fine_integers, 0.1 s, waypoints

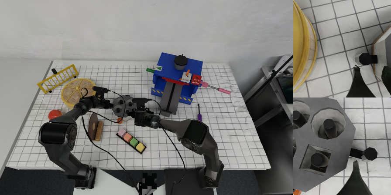R 339 37 76, 57 2 -82, 3 -100 0, 46. L 393 252 77, 48 -11 -87, -23 -97 0, 34. Camera -104 22 910, 55 -2 -84, 0 -100 2
33946,3704,7614,-29821,-493,-9428,4578,39302,25197,7735,29616,-3463,7843,3390

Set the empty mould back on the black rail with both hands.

35670,3508,5056,-29821,-562,-9342,3242,41442,24748,3841,29634,-3356,7925,3434
